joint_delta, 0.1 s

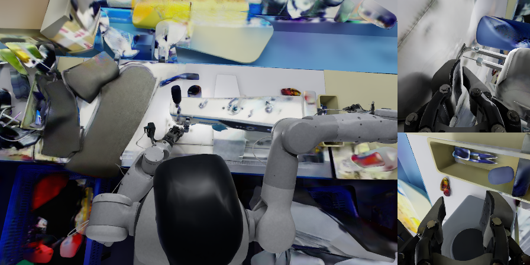R joints -158 86 5 -81 -174 5 82, 438 -590 174, 47 0 -88, -88 1 -47, 48. L joints 104 -73 -64 -128 -16 47 9, 399 85 28, 78 -35 -51, 47 -21 86, 0. Camera 30 -8 1149, 30 1 -96, 6 -100 1

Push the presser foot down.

R500500500500500500500501 L495499504508500497501500
